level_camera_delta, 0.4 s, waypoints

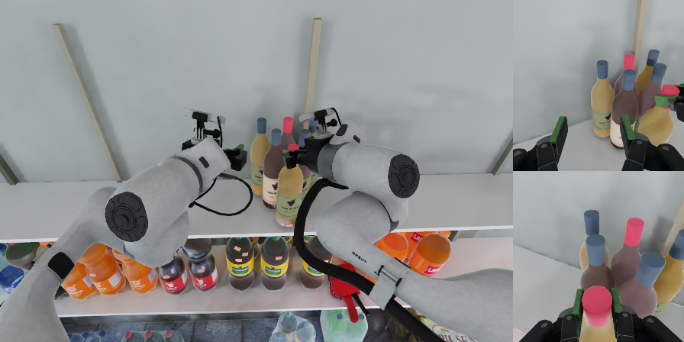R 91 441 604, -42 43 80, 89 1 46, 29. L -75 385 552, 31 29 91, 95 1 -32, 60. Camera 710, -1 64 77, 100 1 0

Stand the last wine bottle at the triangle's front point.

R500504505501501500471 L500500500
